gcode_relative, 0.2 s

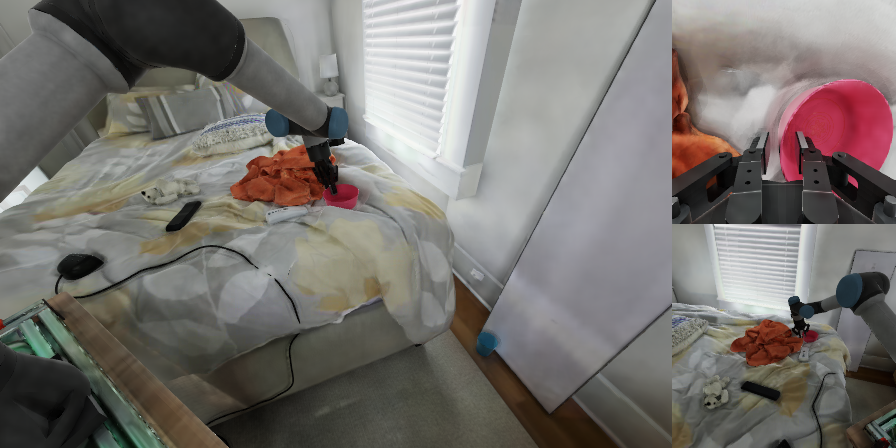R 773 97 31, -7 -30 -95, -33 -89 30, 24. Camera 126 -375 452, 66 48 -58, 53 -84 -8

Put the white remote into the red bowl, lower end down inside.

G91 G1 X0.9 Y3.9 Z12.9 A0.0 B0.0 C0.0 S23.7
